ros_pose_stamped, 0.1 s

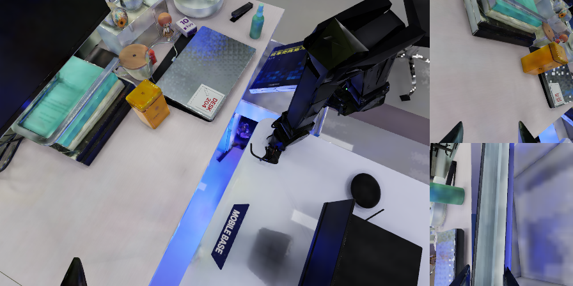R 8 -525 271, 68 -59 -44, -53 2 -85, 23. L 258 185 393, 60 -67 -44, -24 -68 70, 41. Camera 70 -10 823, 16 -31 -94, -89 -46 0
right_pose: {position: {x: 0.0084, y: -0.5254, z: 0.2708}, orientation: {x: -0.478, y: 0.701, z: -0.512, w: 0.135}}
right_gripper: {position: 0.0228}
left_pose: {position: {x: 0.2583, y: 0.1855, z: 0.3933}, orientation: {x: 0.847, y: 0.022, z: 0.347, w: 0.402}}
left_gripper: {position: 0.0408}

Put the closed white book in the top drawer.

right_pose: {position: {x: 0.0283, y: -0.5352, z: 0.2683}, orientation: {x: -0.471, y: 0.644, z: -0.583, w: 0.152}}
right_gripper: {position: 0.0000}
left_pose: {position: {x: 0.2583, y: 0.1855, z: 0.3936}, orientation: {x: 0.847, y: 0.022, z: 0.347, w: 0.402}}
left_gripper: {position: 0.0400}
